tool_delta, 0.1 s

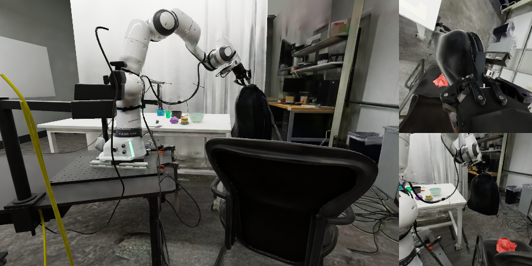R 330 -16 1282, 57 80 17, 78 -60 19, 27. Camera 330, 0 24 97, 100 0 0

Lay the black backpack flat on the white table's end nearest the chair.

R542520510492497499473
